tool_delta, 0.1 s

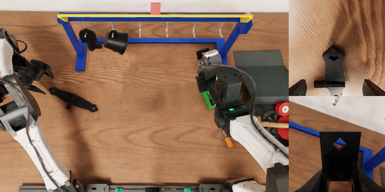R 210 724 371, -10 44 89, 94 -24 23, 34. L -365 842 346, 33 93 -15, 40 0 91, 61. Camera 898, 0 94 34, 100 0 0

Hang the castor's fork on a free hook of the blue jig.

R513553498483516533466 L500500500500500500501
